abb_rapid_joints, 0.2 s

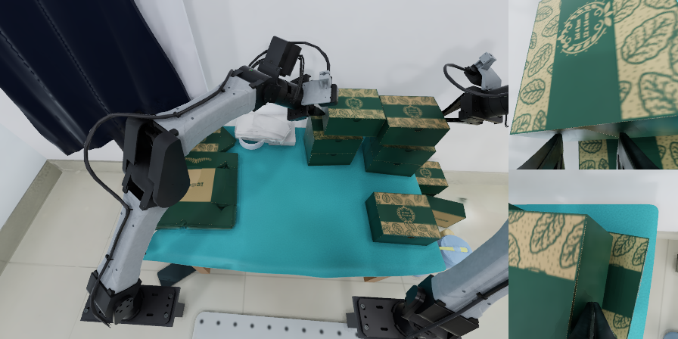R joints -27 113 110 -70 -32 -25, 426 -427 204, 45 36 -82, 14 -93 -33, 0. L joints -36 137 128 -29 27 56, 468 -135 194, 30 -79 -53, -86 2 -51, 36. Camera -22 6 623, 55 5 -83, 5 -100 -3
T_ROB_R: MoveAbsJ [-26.6,112.5,109.6,-70.3,-31.5,-25.5], vmax, fine, tool0;
T_ROB_R: g_MoveTo 0.0;
T_ROB_L: MoveAbsJ [-36.4,136.6,128.4,-28.7,27.4,55.9], vmax, fine, tool0;
T_ROB_L: g_MoveTo 36.0;

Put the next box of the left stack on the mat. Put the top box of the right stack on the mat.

T_ROB_R: MoveAbsJ [-26.5,112.7,110.8,-70.9,-33.6,-25.9], vmax, fine, tool0;
T_ROB_L: MoveAbsJ [-37.1,136.1,128.7,-28.6,27.8,55.6], vmax, fine, tool0;
T_ROB_L: g_MoveTo 35.8;
